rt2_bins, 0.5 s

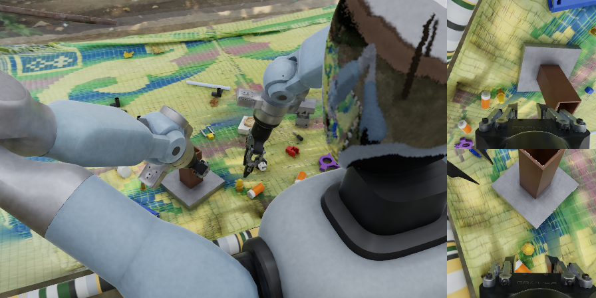R 519 -50 85, 10 24 -97, 94 -34 1, 46. L 495 78 147, 45 -39 -80, 81 55 19, 30. Camera -243 272 883, 71 -24 -66, -32 -95 0

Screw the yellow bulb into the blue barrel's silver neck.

0 130 133 110 127 130 128 179 128 128 128 128 128 128 181
